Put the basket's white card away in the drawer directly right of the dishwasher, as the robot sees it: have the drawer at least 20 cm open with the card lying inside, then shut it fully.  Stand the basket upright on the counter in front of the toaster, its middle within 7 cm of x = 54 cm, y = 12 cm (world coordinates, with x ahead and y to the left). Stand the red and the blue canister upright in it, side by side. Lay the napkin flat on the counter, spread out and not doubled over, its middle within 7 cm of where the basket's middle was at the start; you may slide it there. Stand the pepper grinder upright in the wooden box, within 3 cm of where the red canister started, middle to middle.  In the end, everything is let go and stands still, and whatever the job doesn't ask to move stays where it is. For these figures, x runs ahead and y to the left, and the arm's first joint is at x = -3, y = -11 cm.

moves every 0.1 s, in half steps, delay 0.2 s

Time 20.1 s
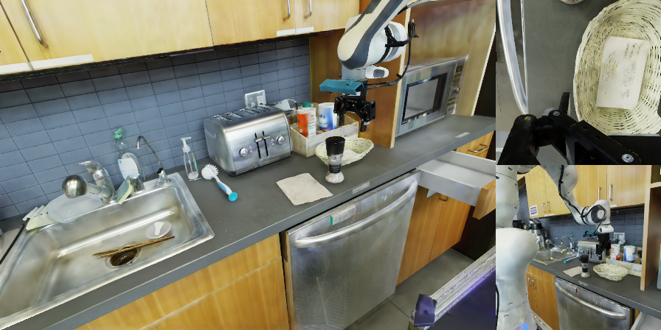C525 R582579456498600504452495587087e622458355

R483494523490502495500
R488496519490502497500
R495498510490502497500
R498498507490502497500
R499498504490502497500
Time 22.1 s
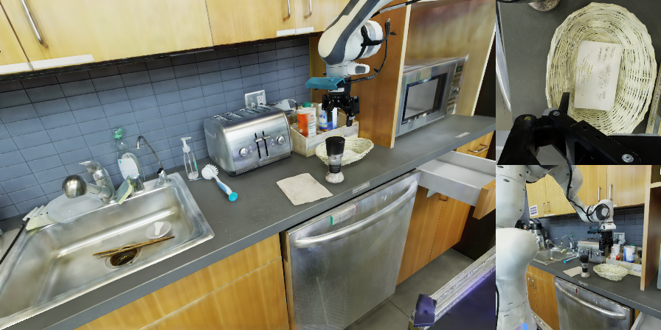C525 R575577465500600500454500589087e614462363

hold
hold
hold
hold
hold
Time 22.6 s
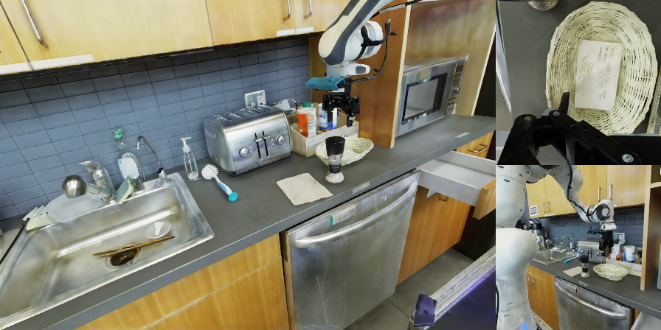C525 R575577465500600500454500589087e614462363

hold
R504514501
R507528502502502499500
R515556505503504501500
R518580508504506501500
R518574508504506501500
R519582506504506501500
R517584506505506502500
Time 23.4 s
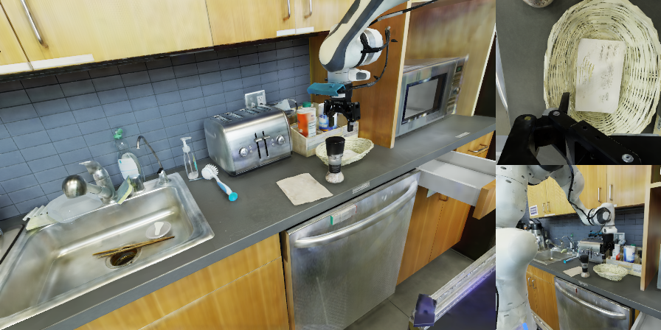C525 R577583466500600499456501590087e613464365

R517584505505504502500
R514584503
R509576501
R504562501
R502550499
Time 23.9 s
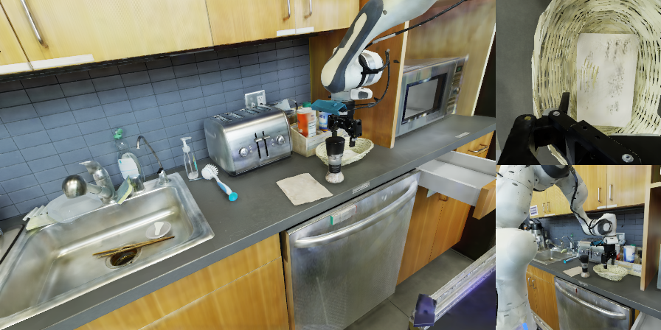C525 R580599467500600500461500592087e609468371

R500540500
R503532501
R503524501
R503520501
R503518501
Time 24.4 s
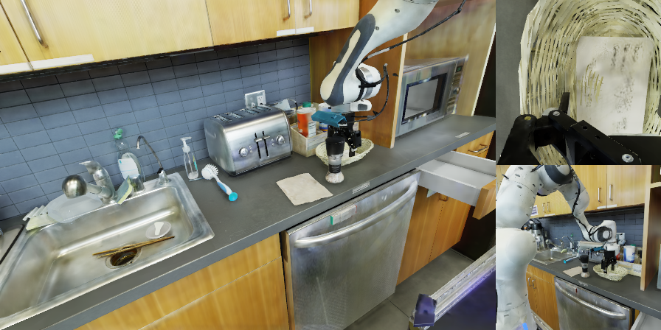C525 R580608467500600500461500592087e606472375

R503518501
R503524501
R503526501
R503524501
R502524499
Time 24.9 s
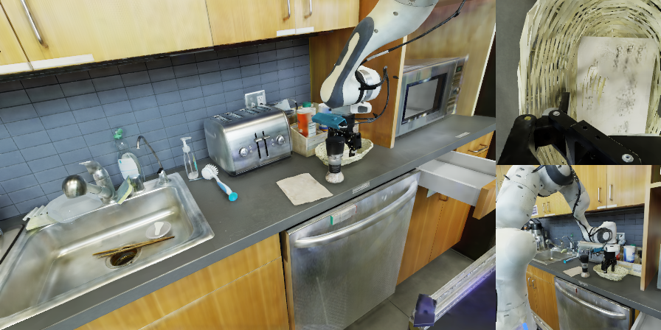C525 R580609467499600500461500592087e606473376

R504524499
R504524499
R504524499
R504524499
R504524499
R504524499
R504524499504498499481
R504524499504498499481
R504524499504498499485
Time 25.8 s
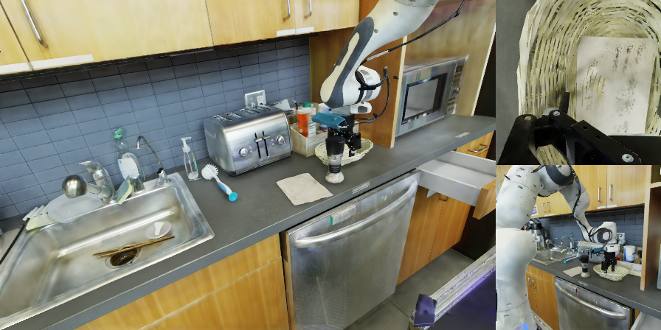C525 R580609467499600500461500592085e606473376

R502518499504498501495
R504510499
R503510497
R504510494
R504510494
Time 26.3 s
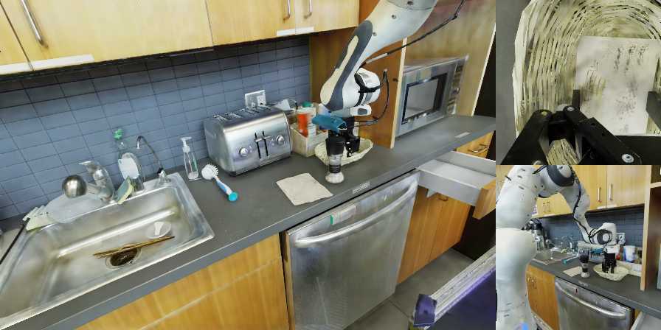C525 R580611468499600501461499592069e606474377

R504510494
R504510494
R504510494
R504510494502498499482
R504510494502498499482
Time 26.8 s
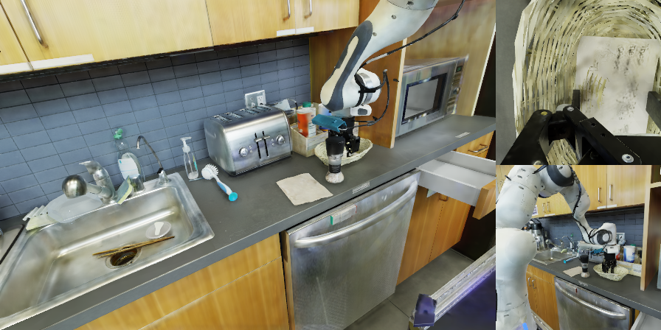C525 R580611468499600501461498592069e606474377

R504510494502498499483
R504510494
R504510494
R504510494
R504510494
R504510494
R504510494
R504510494
R504510494
R504510494
R504510494
R504510494
R504510494
R504510494
R504510494
R504496494
R504482494
R504452494
R504420492
R507392489
R513372483
R522380466499496496490
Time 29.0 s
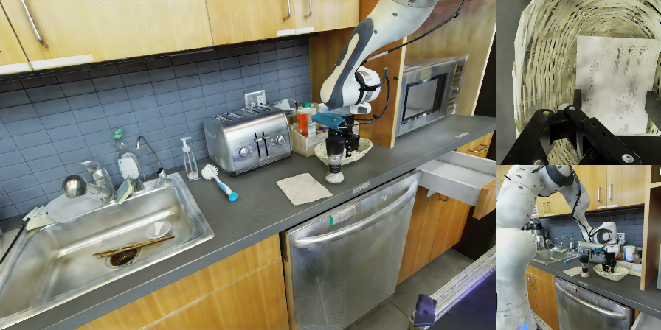C525 R579608469498600502460497592066e607472375

R529396451499494496490
R543426425498490494490
R552450404498488494490
R547466413498490494490
R549474407499488496490
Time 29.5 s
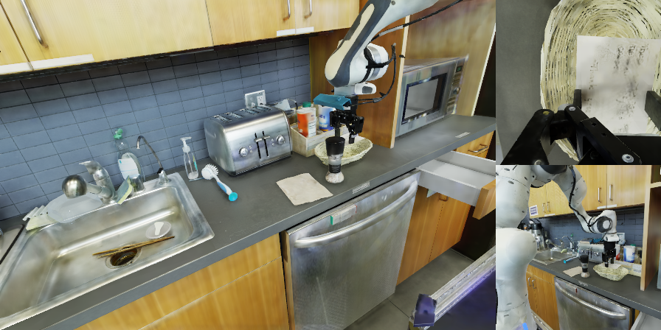C525 R582592465498600502457497590066e613465367

R551476407499484498490
R555478399501482497490
R543478420502486499490
R544480418503484501490
R548480416503482501490
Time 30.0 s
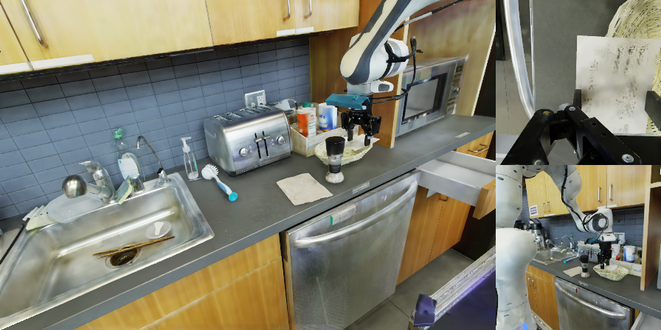C525 R589591452500600499451500587066e620459358

R555482407504480501490
R546482423504484501490
R554484427503482501490
R564486430503480501490
R573488431503478501490
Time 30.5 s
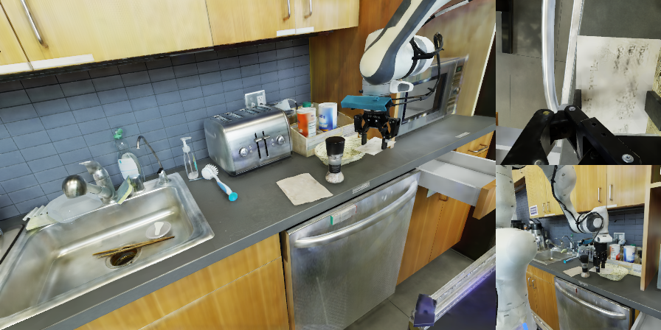C525 R597591439500600499443501582066e628455350

R586492439505476502490
R593494447505472502490
R589494457503474503490
R590498471503472503490
R591500486503472503490
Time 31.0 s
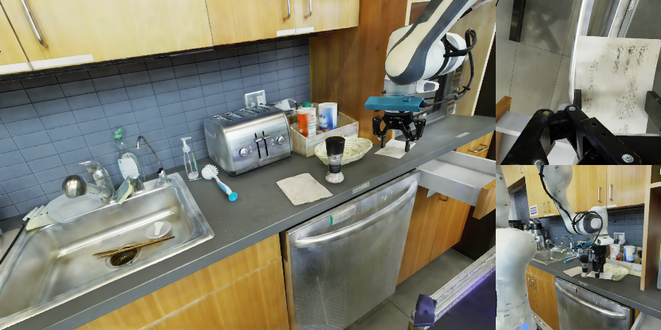C525 R611591431501600498433502574066e636454342

R594504495503470503490
R569502496503478501490
R569504502504478501490
R572506510504476501490
R585512518504474499490
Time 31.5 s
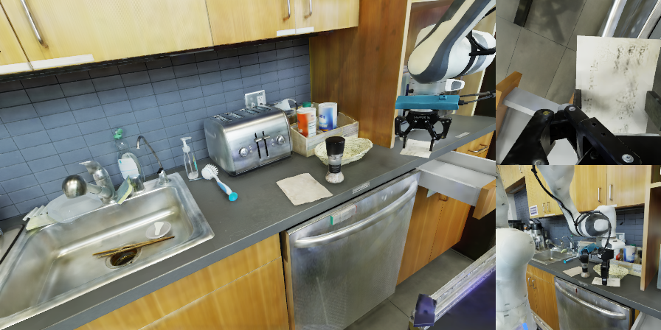C525 R627593430500600498423501564066e640454340

R569510515502480499490
R573512520501480497490
R576514527501478497490
R587516534500476500490
R570514528500482500490
